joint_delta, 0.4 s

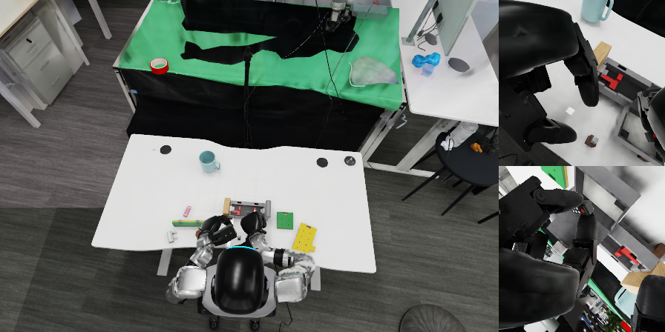R joints -32 -27 81 -2 -82 52 25, 279 -40 67, 30 -31 -90, 72 69 0, 11, tips -8 76 129, -6 97 127, -48 45 63. L joints 3 23 -30 -22 29 42 -3, 242 65 80, -2 -57 -82, -100 5 -1, 34, tips 5 -67 132, 5 -106 131, -40 -46 63. Camera -133 -16 1255, 51 1 -86, 5 -100 2

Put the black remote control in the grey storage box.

R519510496539525489451489i500500500 L500500500500500500500506t500499500
